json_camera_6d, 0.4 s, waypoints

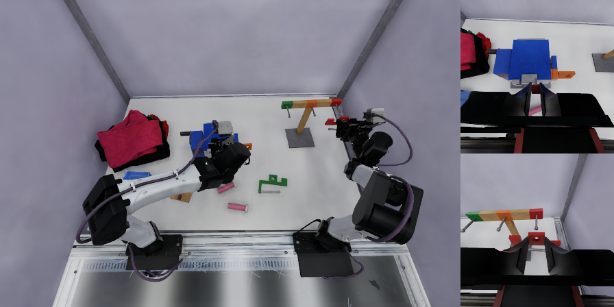R 437 -124 820, -4 -86 50, 100 -2 5, 34. L -28 -14 788, -6 -57 82, 100 -7 2, 18. Camera 860, -2 -51 -86
{"right": {"position": [0.437, -0.124, 0.820], "rotation": [0.034, -0.502, -0.864, 0.998, -0.021, 0.051], "gripper": 0.034}, "left": {"position": [-0.028, -0.014, 0.788], "rotation": [-0.045, -0.822, -0.567, 0.997, -0.069, 0.022], "gripper": 0.018}}

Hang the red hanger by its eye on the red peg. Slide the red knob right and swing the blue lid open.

{"right": {"position": [0.437, -0.132, 0.825], "rotation": [0.033, -0.503, -0.864, 0.998, -0.030, 0.055], "gripper": 0.000}, "left": {"position": [-0.029, -0.033, 0.767], "rotation": [-0.020, -0.807, -0.590, 0.998, -0.050, 0.035], "gripper": 0.000}}
